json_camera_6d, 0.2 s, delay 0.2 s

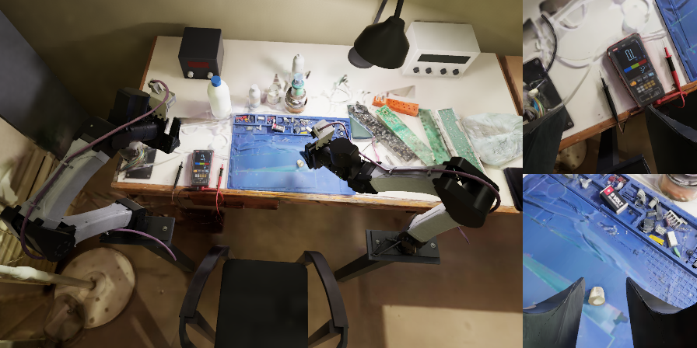R 151 -82 1014, -55 -52 65, 81 -54 24, 40. L -279 -109 900, 31 -22 92, 88 44 -19, 75. Camera 984, 1 -42 -91
{"right": {"position": [0.151, -0.082, 1.014], "rotation": [-0.224, -0.658, -0.719, 0.805, -0.540, 0.244], "gripper": 0.040}, "left": {"position": [-0.279, -0.109, 0.900], "rotation": [0.362, -0.872, -0.329, 0.878, 0.437, -0.193], "gripper": 0.075}}

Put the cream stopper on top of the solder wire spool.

{"right": {"position": [0.149, -0.058, 1.039], "rotation": [-0.252, -0.680, -0.689, 0.789, -0.556, 0.261], "gripper": 0.039}, "left": {"position": [-0.279, -0.109, 0.899], "rotation": [0.362, -0.872, -0.330, 0.878, 0.438, -0.193], "gripper": 0.075}}
